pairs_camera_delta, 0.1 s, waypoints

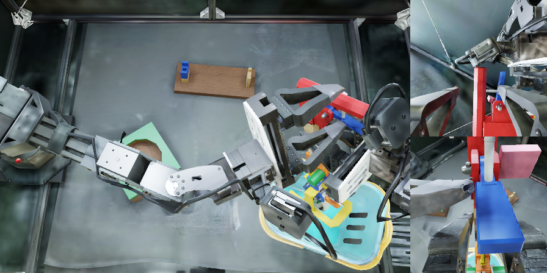R 171 -11 528, -62 -44 65, 72 -65 25, 19. L 165 -32 414, 90 -44 -1, 31 64 71, 57. Camera 862, -2 -32 -95

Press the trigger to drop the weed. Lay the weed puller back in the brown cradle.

R: position x=+0 y=+0 z=+0 rotation rx=+0.1 ry=+0.7 rz=-0.1 grip=-19 | L: position x=+10 y=-4 z=+1 rotation rx=-0.2 ry=+0.5 rz=+0.0 grip=+1
